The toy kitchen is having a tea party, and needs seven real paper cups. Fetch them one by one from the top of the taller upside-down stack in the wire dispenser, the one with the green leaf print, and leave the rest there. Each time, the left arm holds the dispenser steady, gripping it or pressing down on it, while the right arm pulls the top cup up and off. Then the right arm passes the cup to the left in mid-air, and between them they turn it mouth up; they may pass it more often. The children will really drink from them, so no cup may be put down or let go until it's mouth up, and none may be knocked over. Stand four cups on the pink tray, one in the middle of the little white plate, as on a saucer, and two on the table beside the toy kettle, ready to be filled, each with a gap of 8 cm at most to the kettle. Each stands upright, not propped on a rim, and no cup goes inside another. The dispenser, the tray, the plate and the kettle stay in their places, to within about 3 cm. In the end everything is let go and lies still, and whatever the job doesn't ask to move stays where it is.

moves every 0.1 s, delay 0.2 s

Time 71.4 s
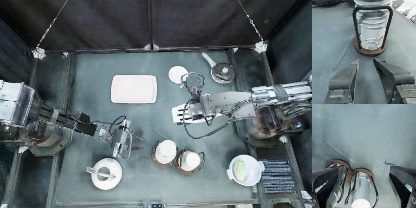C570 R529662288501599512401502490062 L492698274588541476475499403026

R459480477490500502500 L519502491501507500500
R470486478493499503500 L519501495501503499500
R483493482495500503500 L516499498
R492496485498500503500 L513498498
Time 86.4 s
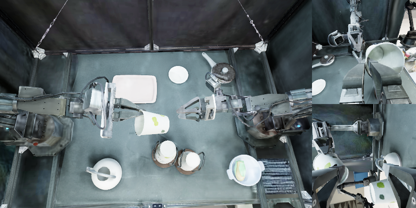C570 R518650289406533497467406502061 L493626283596529496496502400001

R488505486499497466500 L489524437507513543499
R487504486499497465500 L488531434508515546499
R487505485499497463500 L488543437508517543499
R488505484500497462500 L488551441508518540499
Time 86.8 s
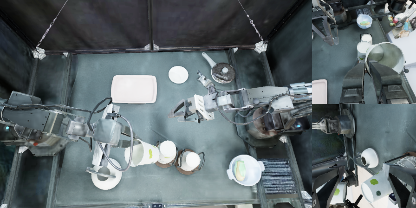C570 R515653286428569496431428501061 L491635261568572487479502402001

R490505482500497463500 L491561455506515532499
R491503482501497465500 L493567465505512525499
R493504482501498469500 L496571477503508515499
R495503481501498473500 L498573486502505509499
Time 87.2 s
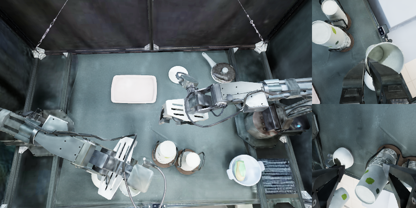C570 R511656282465594496406465496061 L489657245534592483463497407001

R499504480501497478500 L498569494501502504499
R502504478501496481500 L497565498
R503502480501497486500 L498553499
R503500482501498490500 L497546499
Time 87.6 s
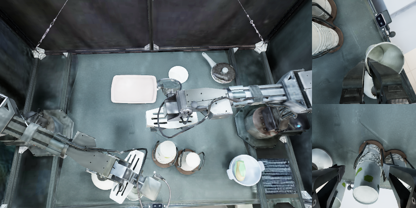C570 R511659277493600497401492492061 L490679243529594483461495408001

R502497488501499496500 L497534499
R502495492 L496525500
R502494494 L496515500
R501493494 L496509500
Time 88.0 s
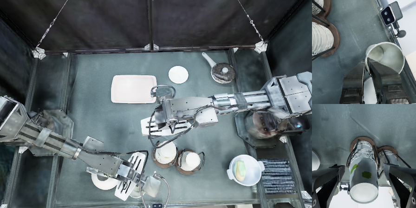C570 R512660275499600498401499489061 L490688242530594483461495408001

R501493494 L496506500
R501493494 L495505500
R502494494 L495505501
R502494494 L496505500
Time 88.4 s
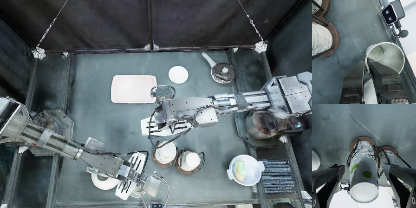C570 R511660275499600498401499490061 L490689242530594483461495408001

R502494495 L496505500
R501494496 L496505500
R501494497 L496505501
R501494497 L496504501
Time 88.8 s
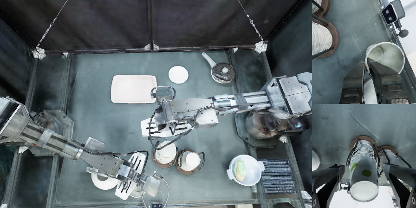C570 R512660274499600498401499490061 L490690242529594483461495408001

R501494497 L497503500
R501494497 L497503500
R501494497 L497503500
R501495497 L497503500
R501495497 L497503500
R501495498 L497503500
R501495498 L498502500
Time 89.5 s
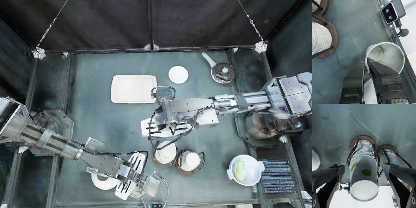C570 R512659274499600498401499490061 L489690242529594483461495408001

R501495498
R501495498
R501495498
R501495498
R501496499
R501496499
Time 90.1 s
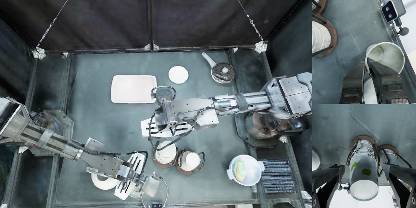C570 R512659274499600498401499490061 L489690242528594483460495408001

R501496500
R501497500
R500497500 L501501501
R500497500 L503503503
R500497500 L503506503
R500497500 L502508503
R501498500 L502508503
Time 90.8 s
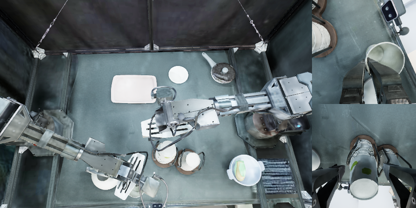C570 R512659274499600498401499490061 L489692242528594483459495409001

R501498500 L502508503
L502508503
L502508503
L502508503
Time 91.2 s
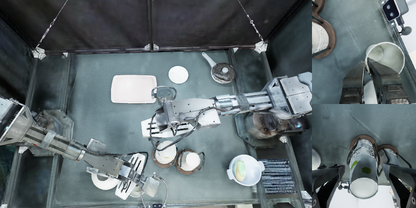C570 R512658274499600498401498490061 L489694242528594483460495409001

L500500500500500500499
L500500500
hold
hold
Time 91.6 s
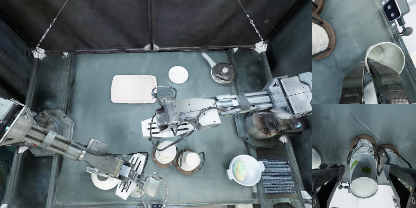C570 R512658274498600498401498490061 L490694242529594482459495409004

L501501502500500500525
L501501502500500500525
L501500501500499500518
hold
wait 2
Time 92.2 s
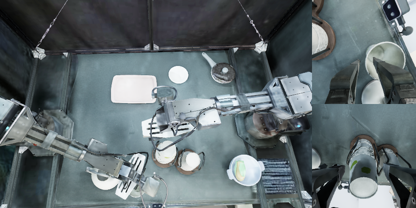C570 R512658274499600498401498490061 L489695242528594482459495409025

hold
L501491500
L500483500
L502464501500500498500
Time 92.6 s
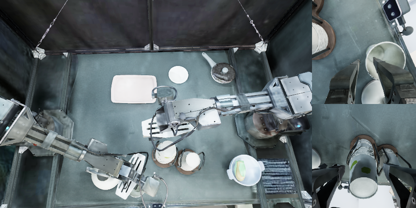C570 R512658274499600498401498490061 L489695242527595483460495409025

L504445501499500496500
L502453515498499481500
L498471530499499468500
L498493538497499464500
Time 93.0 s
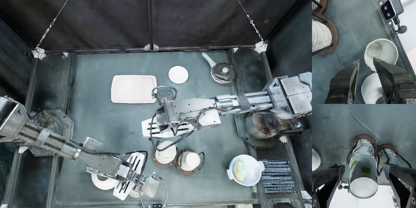C570 R512658274498600498401498490061 L488683245537591484460500408025

L498507540496500467500
L502513539494499472500
L504514538493499475500
L507515535491498480500
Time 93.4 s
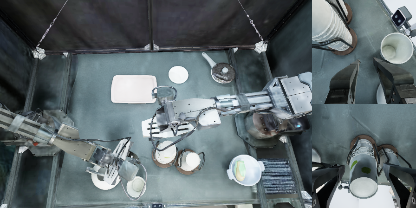C570 R512658274498600498401498490061 L487684257566573482463511408025

L510516533490497483500
R500501495 L513520529489498487500
R501502489 L515521524488499489500
R501503482 L520522513489500492500
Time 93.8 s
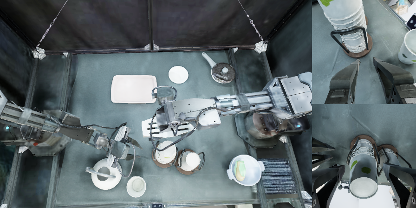C570 R512658273498600498400498490061 L491690269582552476468508406025

R501505478 L524524504491502494500
R501506480 L526521496493503496500
R501507483 L526517494495503497500
R501507489 L520517495497502498500
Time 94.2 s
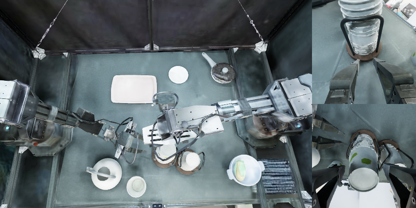C570 R513659267498600498401497490061 L497698271584545470466501406025

R500507491 L515517497
R499507495 L507516500
R499506497 L503513502
R499505499 L500509502
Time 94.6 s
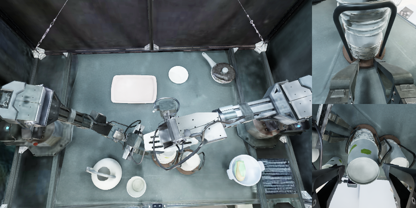C570 R513659264497600498401497490061 L502704269584543467464499407025

R499505499 L499509503
R499504499 L498509503
R499503499 L498508503
R499503500 L498508503
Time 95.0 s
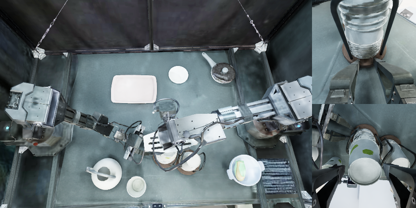C570 R513660264498600498401498490061 L503705269585540467464500407025

R500502500 L497509503
L497509503
L497509503
L497509503
L497509503
R500501500500500500484 L497509503
R500501500500500500484 L497509503
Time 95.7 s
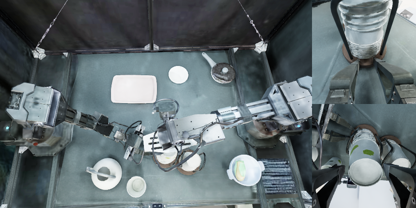C570 R513660264498600499401498490061 L503705269586540467464500407025

R500501500500500499490 L497509503
L497509503
L497509503
L497509503
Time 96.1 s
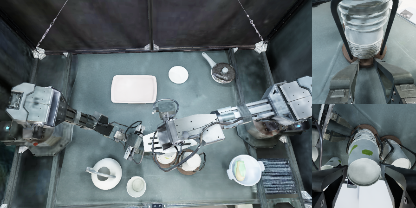C570 R513660264499600499401499490049 L503705269586540467464500407025

R500500500500500500506 L497509503
L497509503
R499491500 L497509503
R500484500 L497509503
R500466500 L497509503
R500452500 L497509503
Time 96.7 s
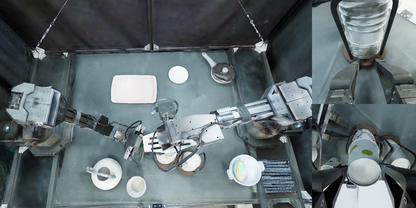C570 R513657264499600499401499490049 L503705269586540467464500407025

R500444504499501508500 L497509503
R501441508497502515500 L497509503
R501458516495503526500 L496502504
R501474523494504535500 L494495504
